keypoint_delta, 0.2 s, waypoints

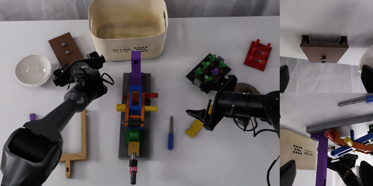R 162 818 394, -67 62 40, -49 4 -87, 84. L -204 897 552, -37 65 67, -87 2 -50, 93. Camera 968, 0 89 45, 100 0 0

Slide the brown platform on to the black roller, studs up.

R500500501501501502497499494 L499504506504496506498500497
